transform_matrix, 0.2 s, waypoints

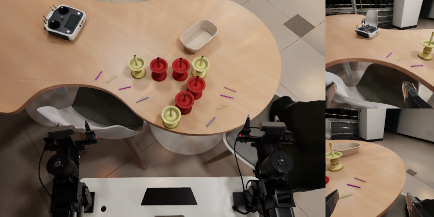R 247 -320 155, 99 -9 -10, -9 -100 4, 88. L 243 331 142, 98 15 -17, 14 -99 -4, 88. Camera -43 12 902, 41 1 -91, -1 -100 -1
right matrix: 0.105 -0.091 0.990 0.247 0.028 -0.995 -0.095 -0.320 0.994 0.038 -0.102 0.155; gripper: 0.088
left matrix: 0.171 0.141 0.975 0.243 -0.019 -0.989 0.147 0.331 0.985 -0.044 -0.166 0.142; gripper: 0.088

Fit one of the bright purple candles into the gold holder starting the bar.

right matrix: 0.118 -0.106 0.987 0.249 0.003 -0.994 -0.107 -0.319 0.993 0.016 -0.117 0.154; gripper: 0.049
left matrix: 0.170 0.127 0.977 0.250 -0.022 -0.991 0.133 0.327 0.985 -0.044 -0.166 0.141; gripper: 0.048
